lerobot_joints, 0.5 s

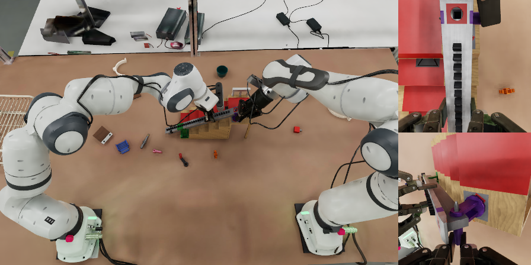R joints 5 1 19 -134 51 124 -11, 396 -189 218, -24 59 -77, -4 -80 -60, 12. L joints -29 35 -28 -97 4 141 39, 433 -76 170, -4 -33 -94, -100 2 3, 33. Camera -157 -10 1206, 44 0 -90, -2 -100 -1
{"right_j1.pos": 4.9, "right_j2.pos": 1.5, "right_j3.pos": 19.4, "right_j4.pos": -133.6, "right_j5.pos": 50.6, "right_j6.pos": 123.8, "right_j7.pos": -10.8, "right_grip.pos": 14, "left_j1.pos": -28.7, "left_j2.pos": 34.7, "left_j3.pos": -27.9, "left_j4.pos": -97.3, "left_j5.pos": 3.7, "left_j6.pos": 141.0, "left_j7.pos": 39.0, "left_grip.pos": 38}

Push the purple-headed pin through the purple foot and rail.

{"right_j1.pos": 3.9, "right_j2.pos": 0.2, "right_j3.pos": 19.1, "right_j4.pos": -133.2, "right_j5.pos": 49.6, "right_j6.pos": 122.0, "right_j7.pos": -10.2, "right_grip.pos": 27, "left_j1.pos": -27.8, "left_j2.pos": 33.3, "left_j3.pos": -28.5, "left_j4.pos": -97.9, "left_j5.pos": 3.3, "left_j6.pos": 140.1, "left_j7.pos": 39.2, "left_grip.pos": 59}
